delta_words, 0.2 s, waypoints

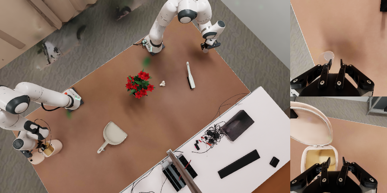R -935 1356 -258, -18 96 -20, -75 0 66, 50. L 618 1401 709, 1 100 -10, -96 -2 -29, 37. Camera 1472, 0 99 14, 100 0 0

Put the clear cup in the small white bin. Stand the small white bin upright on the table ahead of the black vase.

R right 0 close 1 L right 14 down 17 near 3 tipnear 1 tipright 1 open 1
